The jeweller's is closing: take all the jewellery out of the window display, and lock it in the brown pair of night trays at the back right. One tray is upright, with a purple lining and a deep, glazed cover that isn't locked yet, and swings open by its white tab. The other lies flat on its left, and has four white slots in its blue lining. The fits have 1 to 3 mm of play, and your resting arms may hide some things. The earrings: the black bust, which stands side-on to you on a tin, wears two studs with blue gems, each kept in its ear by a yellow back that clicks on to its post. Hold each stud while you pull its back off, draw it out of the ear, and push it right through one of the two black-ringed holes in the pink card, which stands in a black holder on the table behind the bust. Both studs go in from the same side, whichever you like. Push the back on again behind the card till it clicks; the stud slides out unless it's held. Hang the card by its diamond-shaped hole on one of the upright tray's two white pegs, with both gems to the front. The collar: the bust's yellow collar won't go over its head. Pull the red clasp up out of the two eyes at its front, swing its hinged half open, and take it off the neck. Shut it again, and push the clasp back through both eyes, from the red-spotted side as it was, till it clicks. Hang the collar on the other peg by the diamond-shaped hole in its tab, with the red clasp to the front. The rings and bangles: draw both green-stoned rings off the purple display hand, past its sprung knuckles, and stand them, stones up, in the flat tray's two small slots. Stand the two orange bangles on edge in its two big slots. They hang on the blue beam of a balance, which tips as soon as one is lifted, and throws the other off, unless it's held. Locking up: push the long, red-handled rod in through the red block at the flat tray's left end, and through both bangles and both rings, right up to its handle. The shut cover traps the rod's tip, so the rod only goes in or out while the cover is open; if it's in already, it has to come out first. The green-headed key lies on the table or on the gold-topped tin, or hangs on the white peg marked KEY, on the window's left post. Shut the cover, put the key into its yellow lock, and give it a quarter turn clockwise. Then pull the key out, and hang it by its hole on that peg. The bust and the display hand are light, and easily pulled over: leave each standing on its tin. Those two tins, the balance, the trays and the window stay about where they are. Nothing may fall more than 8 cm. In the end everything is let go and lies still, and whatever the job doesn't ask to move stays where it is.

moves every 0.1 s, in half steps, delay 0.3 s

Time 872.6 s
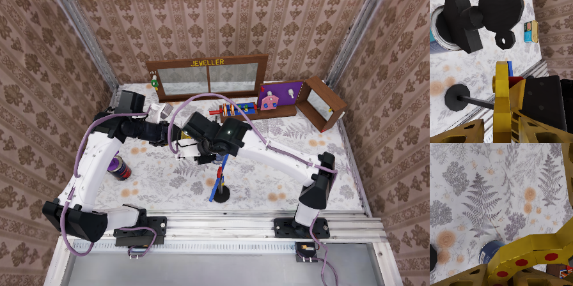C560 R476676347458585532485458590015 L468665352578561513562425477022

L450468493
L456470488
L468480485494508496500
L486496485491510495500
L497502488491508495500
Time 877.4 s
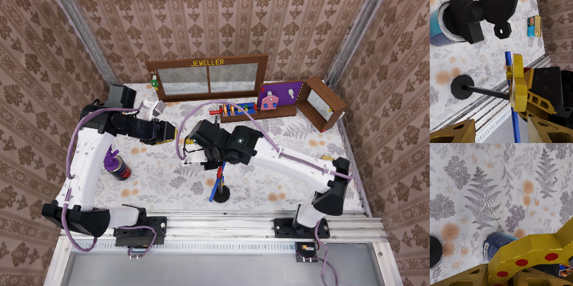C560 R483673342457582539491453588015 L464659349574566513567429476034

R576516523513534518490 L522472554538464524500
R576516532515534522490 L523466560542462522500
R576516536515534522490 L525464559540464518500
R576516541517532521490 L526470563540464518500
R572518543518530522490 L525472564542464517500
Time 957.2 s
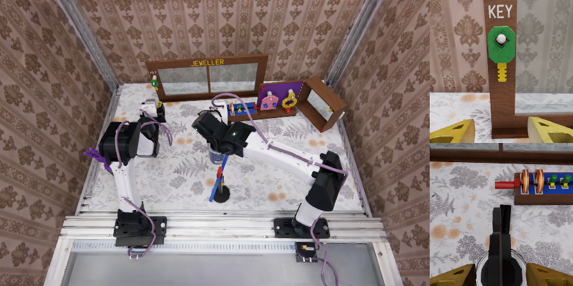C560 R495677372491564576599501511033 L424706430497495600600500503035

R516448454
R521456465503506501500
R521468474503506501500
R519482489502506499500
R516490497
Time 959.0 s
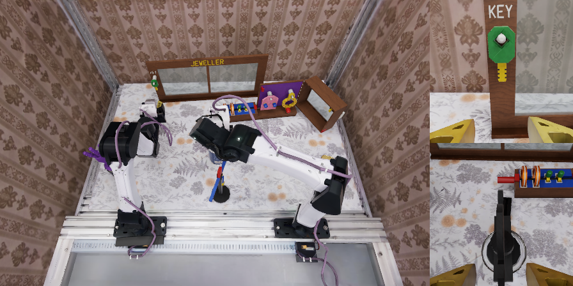C560 R496668362490565576599502511033 L424706430497495600600500503035

hold
R519496502500502500491
R538492506500504500491
R567490505499508498494
R588498506497510495500
R597508508494510492500
R565520506493504490500
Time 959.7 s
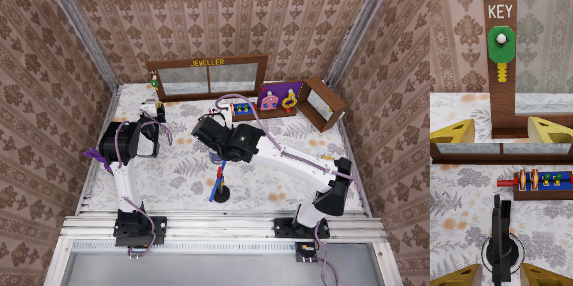C560 R498665362489563577599504510024 L424706430497495600600500503035

R560526508490502489500
R560532513490500489500
R576534518488500490500
R555528513489498492500
R548524516491496495500
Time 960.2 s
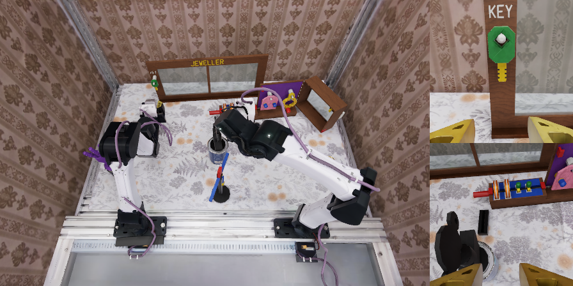C560 R515660364495561579600505502024 L424706430497495600600500503035

R547530524491494495500
R554536529489496496500
R557530534493496499500
R552526537495494503500
R553528541495494503500
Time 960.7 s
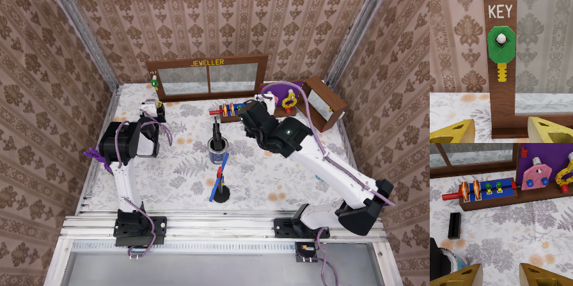C560 R531662367503564577600501494024 L424706430497495600600500503035

R527524533495490503500
R524522535496488502500
R530522539497488504500
R551524544497492504500
R531520536499492503500
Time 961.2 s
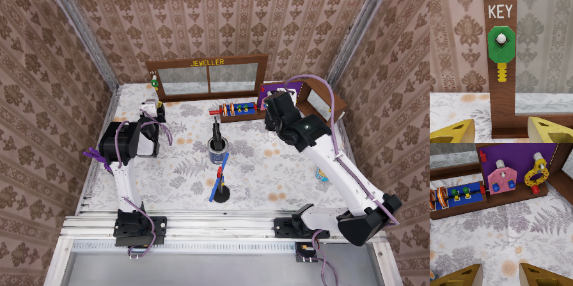C560 R547664373509566575599500488024 L424706430497495600600500503035

R526518539500490504500
R530520543500488504500
R552522552500492504500
R533524544499490503500
R526528548497488504500
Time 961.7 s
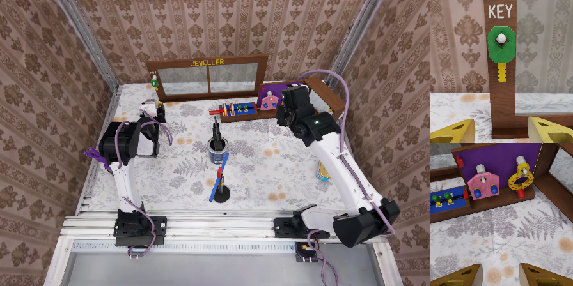C560 R559665378512567574599500484024 L424706430497495600600500503035

R532534556497488504500
R551536564495492504500
R535528554499492503500
R529522555502488504500
R534514561504488505500
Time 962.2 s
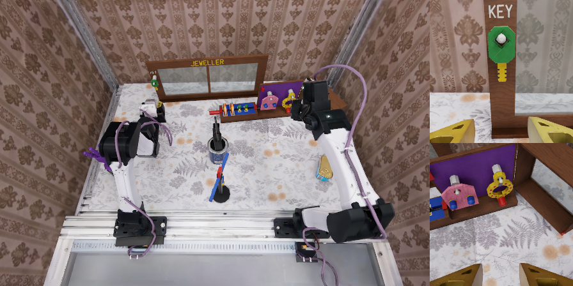C560 R572667383515567572598500479024 L424706430497495600600500503035

R554516569504492505500
R539512561504492505500
R535506563506490504500
R541502565508490503500
R559506574508492503500
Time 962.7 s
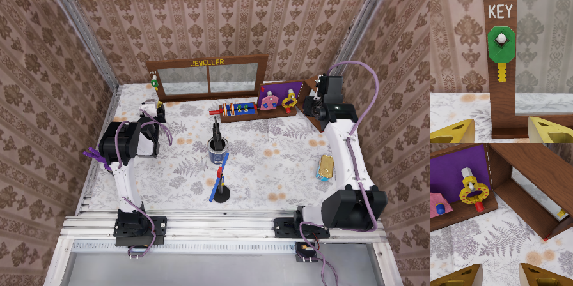C560 R585671389519570569597499474024 L424706430497495600600500503035

R543508561508492503500
R542510562506490504500
R547508564508490503500
R563508574508494503500
R549514558506494504500
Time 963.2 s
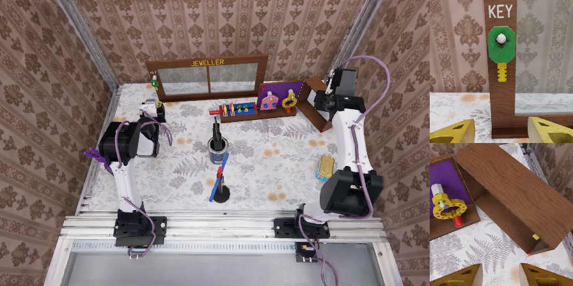C560 R596673395522571567596499471024 L424706430497495600600500503035

R546516562506492504500
R548514566506492504500
R566516575508494503500
R571524577505494502500
R569530577505494502500
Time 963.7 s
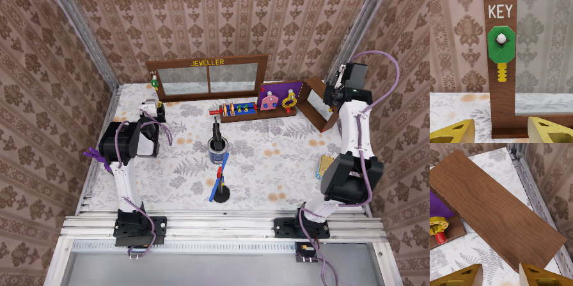C560 R607674402524571566595499467024 L424706430497495600600500503035

R566530579505494502500
R543524561506492504500
R542528564506492504500
R547532568504492505500
R560538582504494503500
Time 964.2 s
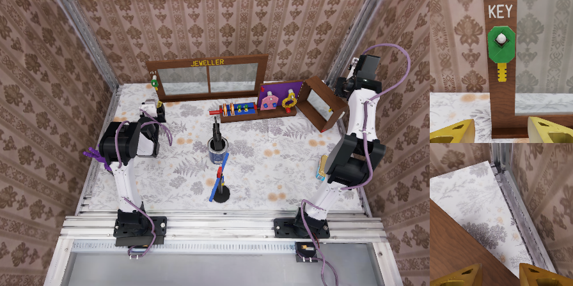C560 R621677412527571565593498463024 L424706430497495600600500503035

R545546560500494504500
R542556553496494506500
R545558556496494506500
R557556570498496505500
R551586558496496506500
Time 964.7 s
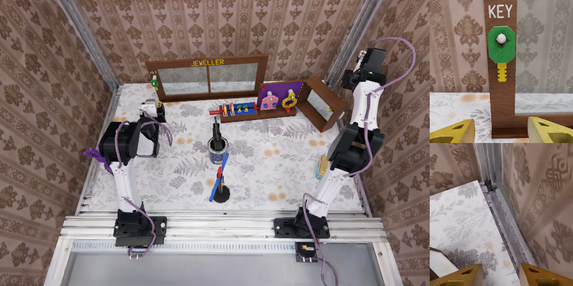C560 R631679423530570565592498460024 L424706430497495600600500503035

R535610540493494508500
R503616519487492511500
R482612513486490512500
R456594497477488516500
R438570482469486519500
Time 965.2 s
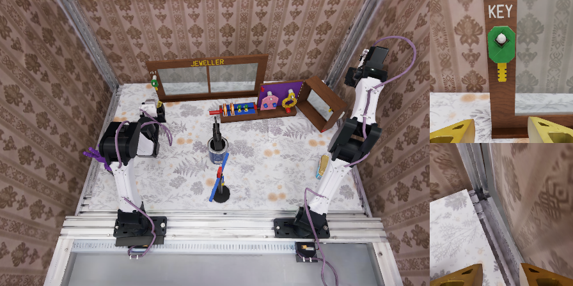C560 R639685431531570565591498458024 L424706430497495600600500503035

R441556484473486518500
R440548465469488518500
R447552446463492520500
R458550447467494519500
R452538439469492518500
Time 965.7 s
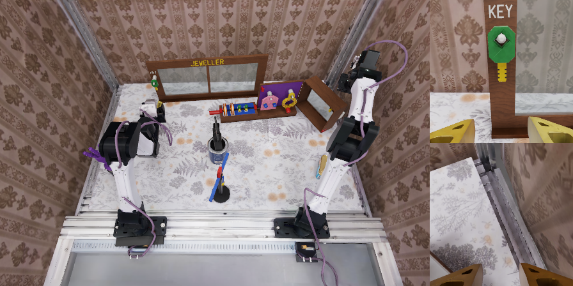C560 R632692427525579556592499461024 L424706430497495600600500503035

R441536429468492516500
R441532435472492516500
R433528432476490514500
R429524432479488512500
R439524443483490511500
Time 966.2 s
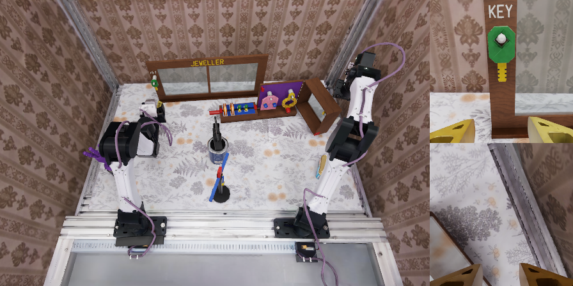C560 R626696418518589542593499462024 L424706430497495600600500503035

R431516451489486510500
R424516455495486507500
R434518461496486506500
R429512473501484506500
R427508482504482505500
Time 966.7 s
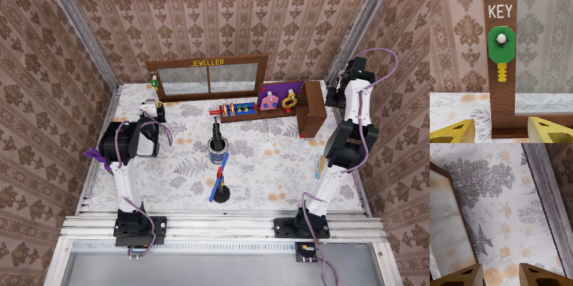C560 R615698406513594533594498467023 L424706430497495600600500503035

R437514486504484505500
R426512490504482505500
R420512495505480506500
R429514497504482507500
R422512500504480507500
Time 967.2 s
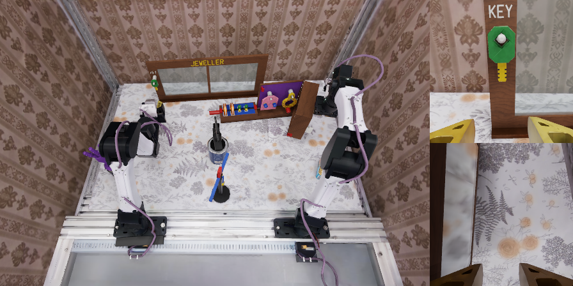C560 R602698398510594531597498475023 L424706430497495600600500503035

R419512507504480507500
R428514507504482507500
R420514515502482508500
R418514518502482508500
R431514518502484508500
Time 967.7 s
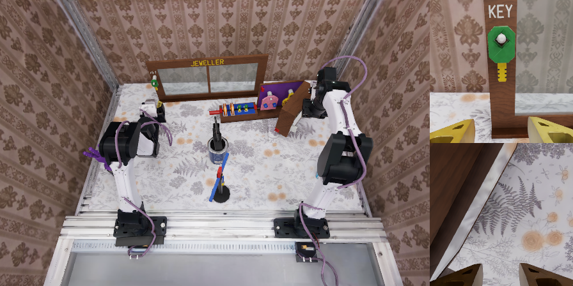C560 R588698397507594533599497487023 L424706430497495600600500503035

R427514529502482508500
R425514539502484508500
R435514541502486508500
R437522544497486508500
R447530542495488507500
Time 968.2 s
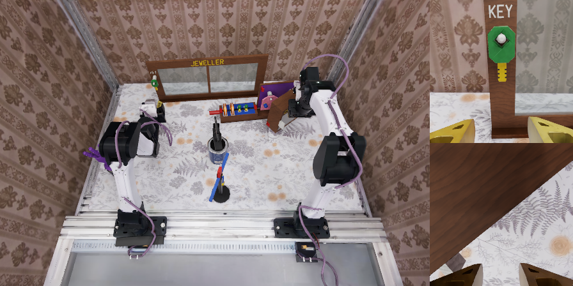C560 R575697398503594534600497498023 L424706430497495600600500503035

R455532535494490505500
R459534529492490506500
R465532524492492506500
R469532524492494506500
R471534519492494506500
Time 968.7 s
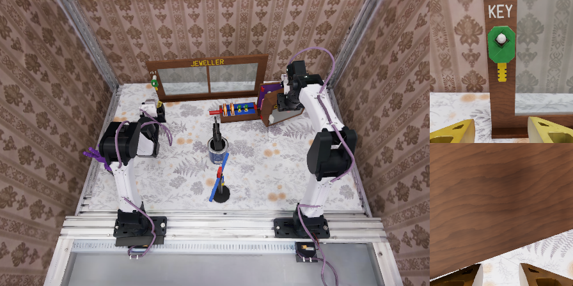C560 R565695406500593538600498506023 L424706430497495600600500503035

R472534516489494505500
R478536513489494505500
R478536513489494505500
R478538513489494505500
R476538514491494504500
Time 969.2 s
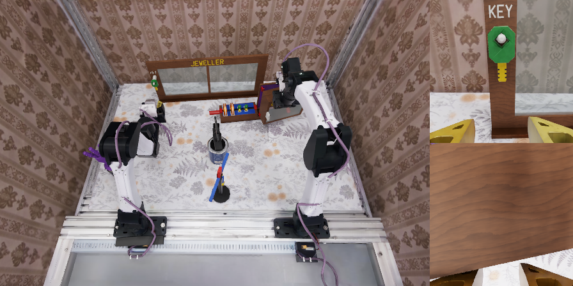C560 R561695409499593538600498508023 L424706430497495600600500503035

R477538511491494504500
R481538507491496504500
R487536506491496504500
R489536505492498506500
R490536507491498504500
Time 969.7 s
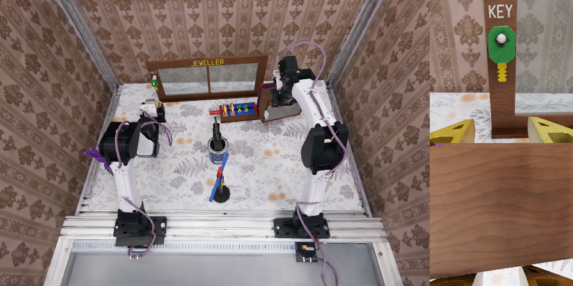C560 R559695411498593538599498510023 L424706430497495600600500503035

R489536505491498504500
R489536505491498504500
R489536505492498506500
R489536505491498504500
R489536505491498504500
R489536505491498504500
R489536505491498504500
R489536505491498504500
R489532505492496506500
R490520503495496504500
R492506502
R492500502
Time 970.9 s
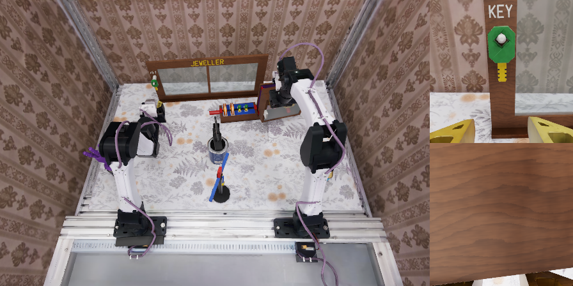C560 R559698411498594535599498510023 L424706430497495600600500503035

R492500502
R492500502
R492500502
R492500502
R492500502
R494500501
R496500502
hold
R500500504
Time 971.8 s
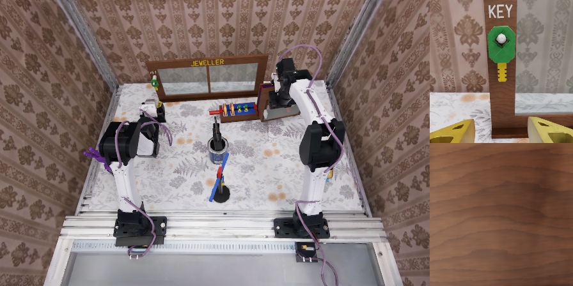C560 R558700411497594533599499510023 L424706430497495600600500503035

R503498505
R498498510
R493498512
R490498516
R489500514500498500500
R493502512
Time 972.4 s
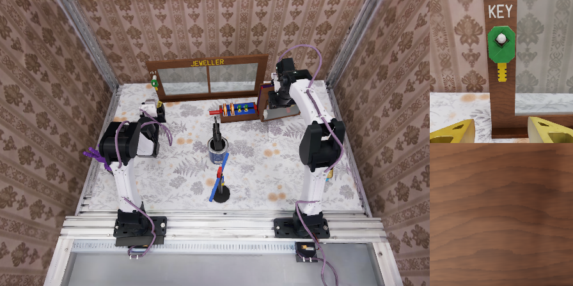C560 R557699412496594534599500511023 L424706430497495600600500503035

R494502510
R495502507497498499500
R495502507
R495504507
R494502510497498499500
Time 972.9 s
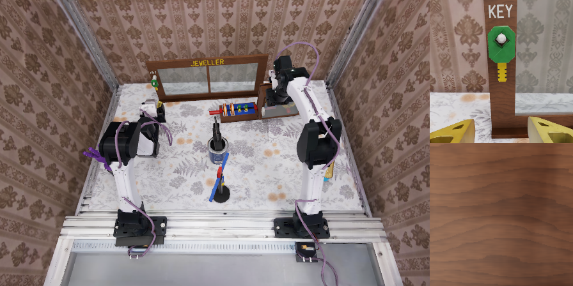C560 R555699415496593535599500512023 L424706430497495600600500503035

R500500500500500500500
hold
hold
hold
hold
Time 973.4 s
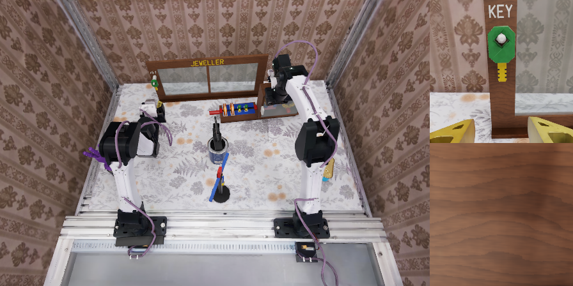C560 R555699416496594533599500513023 L424706430497495600600500503035

R501496502
R501492502
R501490502
R501490502
R501486493 L500500504
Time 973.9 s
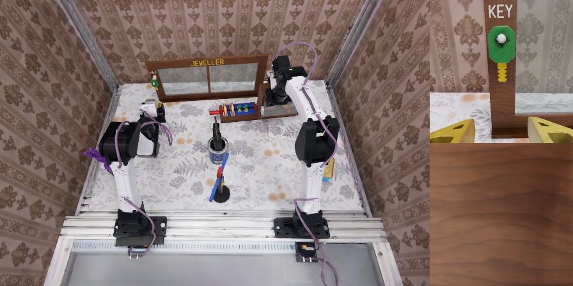C560 R555701416496594533599500513023 L424706430497495600600500503035

R502482486 L499498512
R502476472 L500498527
R503466465 L498496537
R502462468 L498502537
R502466477 L495514531
R502474481 L495520527494498501500
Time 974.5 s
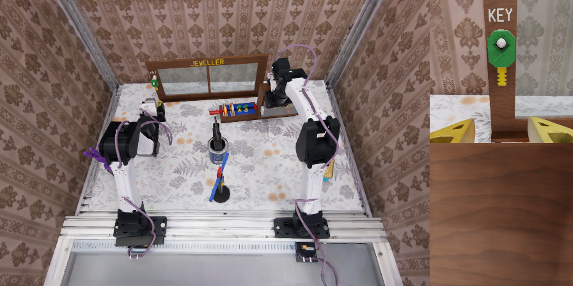C560 R555702414496595532599500513023 L424705431497493600600500503035

R502484481 L495520527
R502484481 L495518527
R501480484 L496516524
R503478487 L496514524
R502480490 L494514523
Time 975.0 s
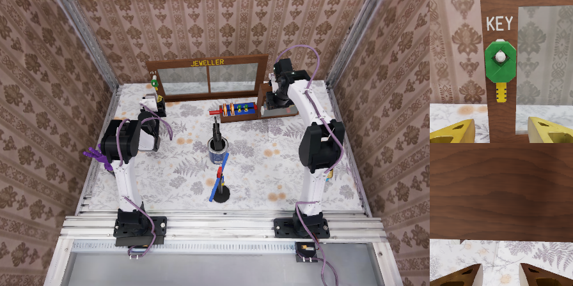C560 R555699410496594534599500513023 L424704436497492600600499503035

R502482490 L494514519
R502484490 L494516514
R502484490 L495516509
R502484490 L497516508
R502484490 L497514508
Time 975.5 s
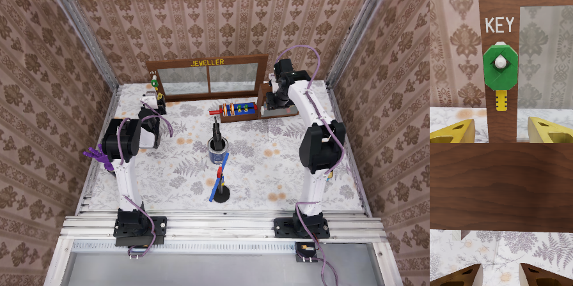C560 R555699410496594534599500513023 L424704439497492600600500503035

R502484490 L497514508
R503484492 L497514508
R501488493 L497514508
R501490493 L497514508
R501490493 L496512506
R501490493 L497508504
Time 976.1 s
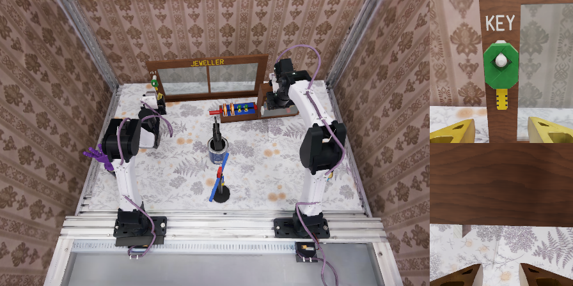C560 R555698409496594535599500513023 L424704439497493600600500503035

R501490493 L496502502
R501490493
R501492493
R502498495
R502500495
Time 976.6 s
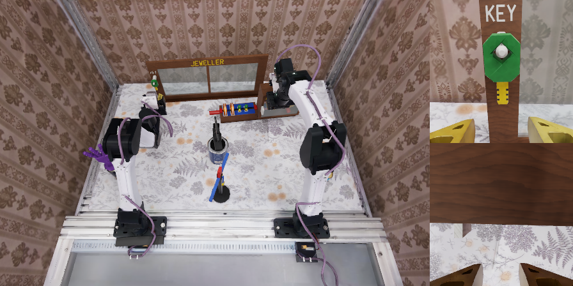C560 R555697409496594535599500513023 L423706440496495600600500504035

R502502495
R502502495
R502502495
R502502495
R502502495
R502502495
R502502495
R502502495
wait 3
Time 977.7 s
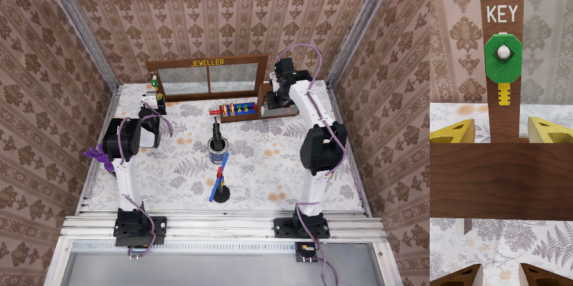C560 R555696409496594535599500513023 L423706440496494600600500504035

L500500504
L502500508
L502500517
L502500521
L502502526
L502504526
L502504526
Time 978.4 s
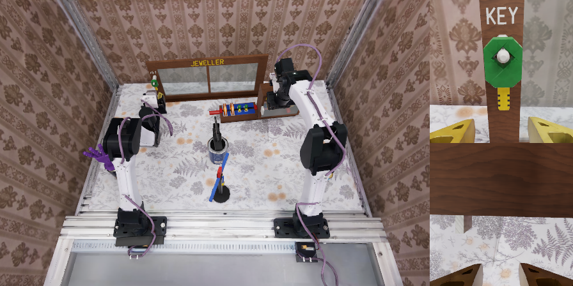C560 R555696409496594535599500513023 L423705442496494600600500504035

L501506524
L500504518
L499506516
L499506516
L500504518
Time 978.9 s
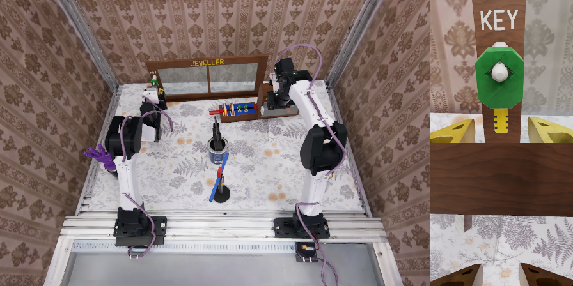C560 R555696408496594535599500513023 L423705448496493600600500504035

L499504512
L500504509
L500504509
L501504506
L502504504
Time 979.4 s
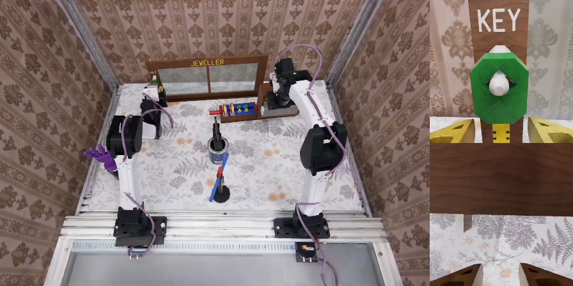C560 R555697408496594535599500513023 L423705451496494600600500504034

hold
hold
L500502500500502500466
L500502500500502500466
L500502500500502500488
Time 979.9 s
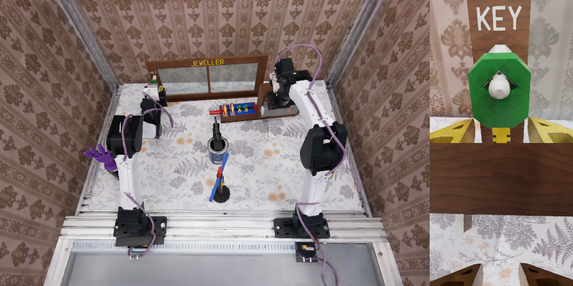C560 R555697408496594535599500513023 L423705452496494600600500504034

L500502500500502500492
L500502500500500500492
L500502500500500500492
hold
hold
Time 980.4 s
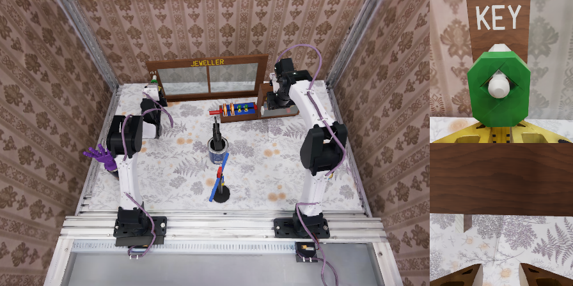C560 R555697408496594535599500513023 L423705452496494600600500504009

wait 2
L501500497
L500498496
L501498493
L501496493
L501496493
L501498493
L501498493
L501496493
L501498493
L501498493
L501498493
L501498493
L501498493
L501496493
L501498493
L501498493
L502498495
L502498495
L502498495
L502498495
L502496495
L502498495
L503498496
L503498496
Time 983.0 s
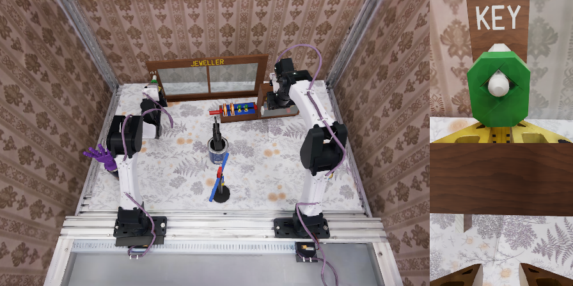C560 R555697408496594535599500513023 L423705451496494600600500504009

L503498496
L503498496
L501498497
L503498496
L500500500
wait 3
L501498497
L503498496
L504496494
L505496493
L505496496
L505496497
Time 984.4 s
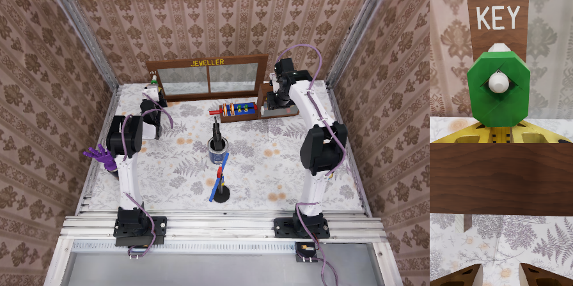C560 R555697408496594535599500513023 L423705451497494600600500503009

L504494498
L504494498
L504494498
L504494498
L504494498
L502494499
L500496500
L499496498
L497494499
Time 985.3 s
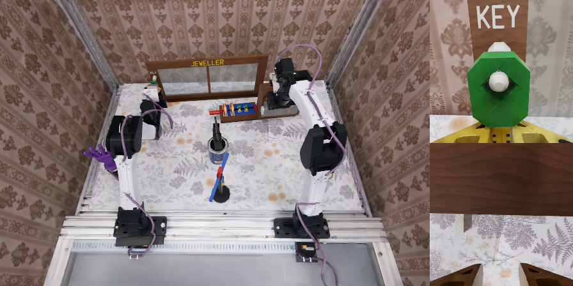C560 R555697408496594535599500513023 L423705450497495600600500503010

L500494500
L498496501
L498494501
L498494501
L498494501
L498496501
L500494500
L500494500
L498494501
L498494501
L498494501
L498494501
L498494501
L498496501
L499496498504500500492
L501494497
L502494490
L502494486
L501494484
L501492484
L503490483
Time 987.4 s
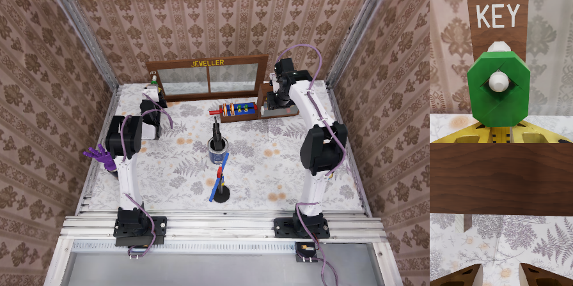C560 R555697408496594535599500513023 L423705449497495600600500503010

L502490481
L502488481
L503486483506500499492
L502486486506500499492
L502484490508500498492
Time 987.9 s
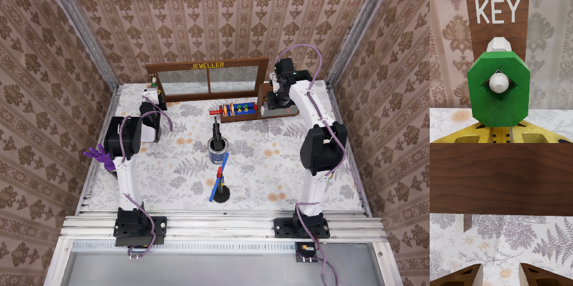C560 R555697408496594535599500513023 L424706446497496600600500503010

L502482495508500498492
L503482496509498500492
L501482497509498500492
L501482497509498500492
L501482497509500500492
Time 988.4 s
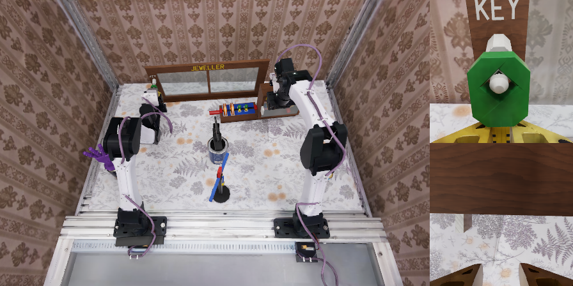C560 R555697408496594535599500513023 L424706444497497600600500503010

L501482497508500498492
L501482497508500498492
L501482497509500500492
L502482499509500500492
L502482499509500500492
L502482499509500500492
L502482499509500500492
L502482499509500500492
L502482499509500500492
L502482499508500498492
L502482499509500500492
L502484499508500498492
L502490499
L502488499
L503486501
L503486501506500499492
L503486501506500499492
